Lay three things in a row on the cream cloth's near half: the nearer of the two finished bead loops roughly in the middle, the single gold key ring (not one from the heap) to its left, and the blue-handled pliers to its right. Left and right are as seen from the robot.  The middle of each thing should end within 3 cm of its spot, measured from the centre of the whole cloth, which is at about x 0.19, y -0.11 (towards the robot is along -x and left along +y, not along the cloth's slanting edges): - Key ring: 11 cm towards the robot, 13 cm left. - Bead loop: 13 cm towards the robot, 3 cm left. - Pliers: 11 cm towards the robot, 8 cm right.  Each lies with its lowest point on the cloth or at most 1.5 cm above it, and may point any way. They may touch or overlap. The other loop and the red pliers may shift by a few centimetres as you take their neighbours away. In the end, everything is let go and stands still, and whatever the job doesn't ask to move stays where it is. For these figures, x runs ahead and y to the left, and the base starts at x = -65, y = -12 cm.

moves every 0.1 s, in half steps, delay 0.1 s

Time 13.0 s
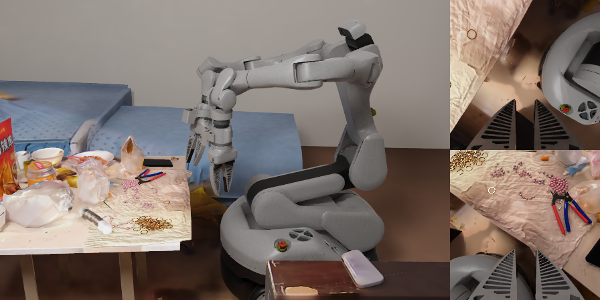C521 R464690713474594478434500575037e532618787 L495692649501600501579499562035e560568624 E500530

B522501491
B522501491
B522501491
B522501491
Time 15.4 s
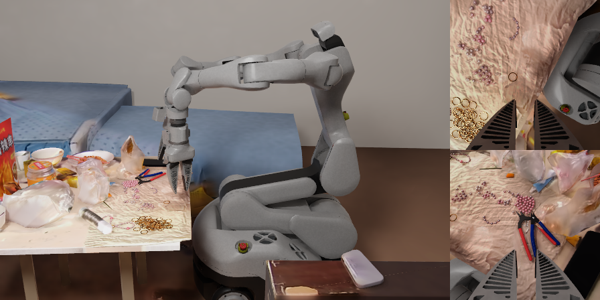C521 R434690719472594481443500582037e509618786 L458692653501600501585499553035e520568621 E500530

B522501491
B522501491
B522501491
B522501491
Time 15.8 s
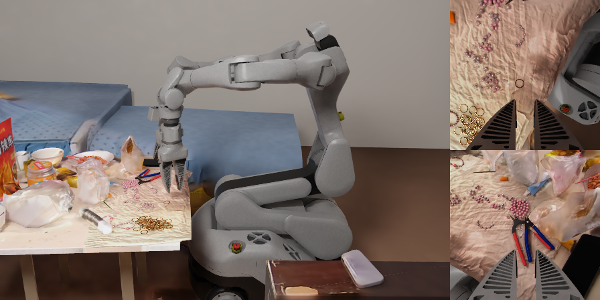C521 R429690721472594481445500583037e506618786 L452693654501600501586499551035e513568621 E500530

B517500494
B512500497
B508500499
hold
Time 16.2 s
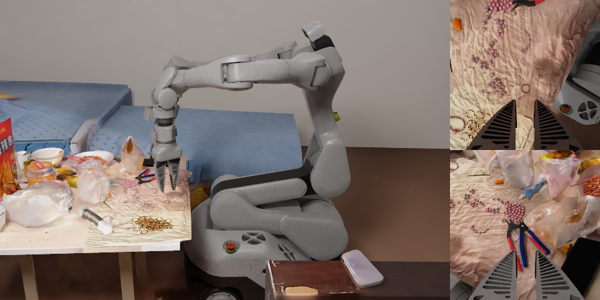C521 R425690722471594481446500584037e503618786 L448693655501600501587499550035e508568621 E500530

hold
hold
hold
hold
R490520482506498492484 L496520512
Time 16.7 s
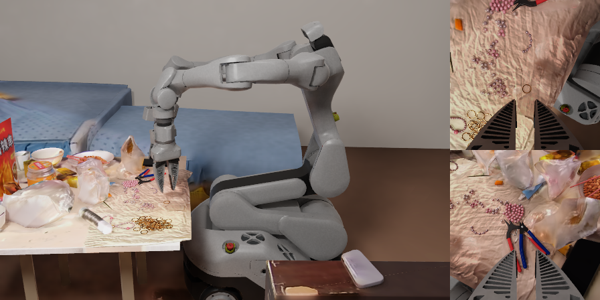C521 R425690722471594481446500584037e502617785 L447693654501600501587499550035e507569621 E500530

R480536468510498484484 L494534524
R486518466506498488494 L500530522
R490512474504498494500e487462452 L502528512
R492526486504498494500e490468464 L500528508e492502514
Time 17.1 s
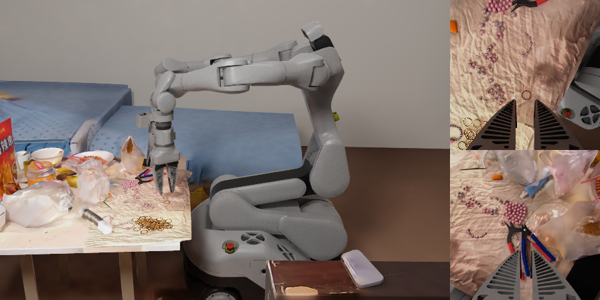C521 R423696718480597486445501584020e498613772 L446697657501600500587499550035e505571624 E500530

R482516484 L502528508e492498516
R486512486502500498500 L494516506
R494514490 L494512506500498502500
R496508490e498488488 L500516502
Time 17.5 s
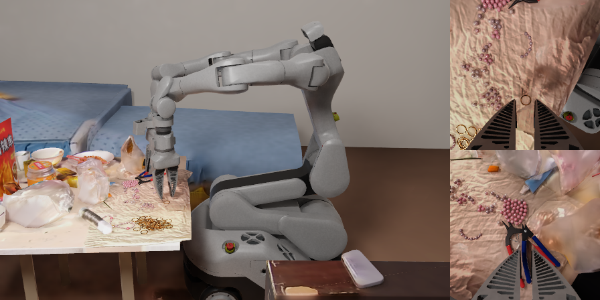C521 R421701716483598488445501584020e498609765 L445702659501600501587499550035e504572626 E500530

R498512496e498490506 L504516500e496494510
R494502496 L504512500e496488512
R496502496 L492502502
R500508496 L496504504
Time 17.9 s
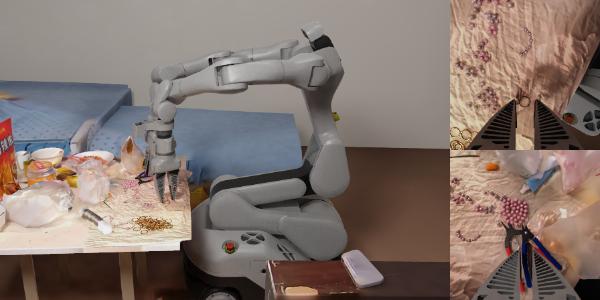C521 R420703716483598488445500584020e497607764 L446705659501600501586499551035e503572627 E500530

R502510498 L500508500
R502510500 L502510500
R502510500e498492506 L502510500
R502510500e498488506 L502510500e496490512
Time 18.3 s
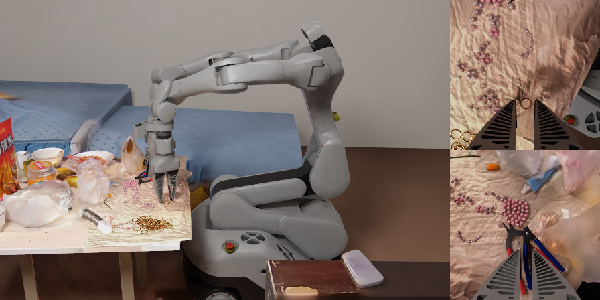C521 R421705716483598488445500584020e497607764 L445705659500600501586499551035e503572628 E500530

R496496494 L502508500e498490512
R498498494
R502500494
R502500496
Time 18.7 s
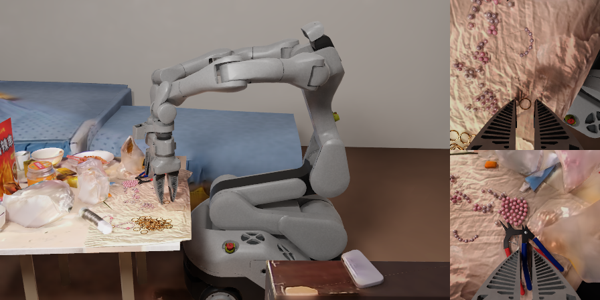C521 R420705716482598488445500584020e497606765 L446706659501600501586499551035e503571629 E500530

R502500496
hold
R502502496500498500495
R504502494500498500495
R502500496500500500491
R500500498500500500493
R500502498500500500494
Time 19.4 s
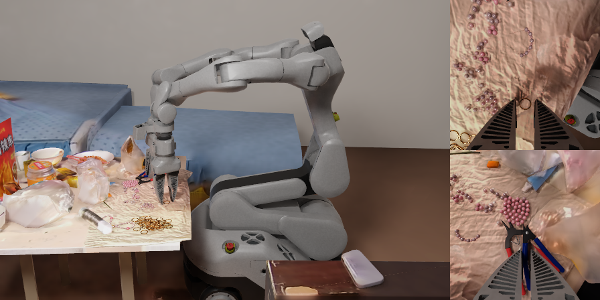C521 R421705715482598488445500583014e497606765 L446706659501600501586499551035e503571629 E500530

R500502500500500500495
R500500502500500500495
R498500500500500500505
L500504500500502500495
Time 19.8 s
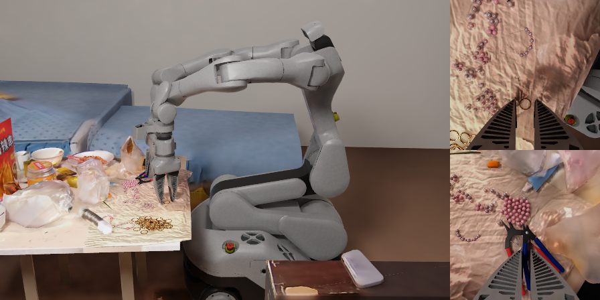C521 R421705715483598488444500583014e497606765 L446706659501600501586499551035e503571629 E500530

L500506500500502500495
L500506500500500500495
L502504502500500500495
L502504500500500500495
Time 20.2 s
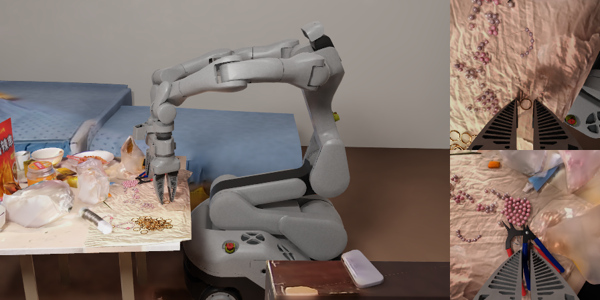C521 R421705715482598488444500583014e497606765 L445706659500600501586499551030e503571629 E500530

L502504500500500500495
L502504500500500500495
L502504500500500500495
L502504500500500500495
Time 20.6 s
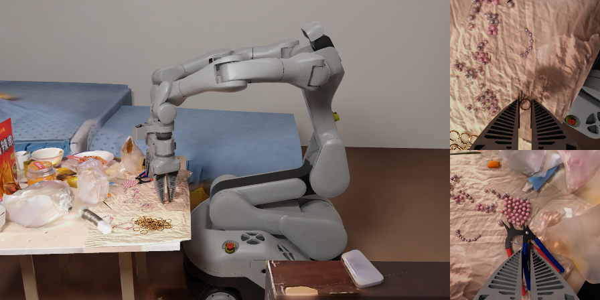C521 R421705715482598488445500583014e497606765 L445706659500600501586500551022e503571629 E500530

L502504500500500498495
L502504500500500498495
L502504500500500500508
L502504500
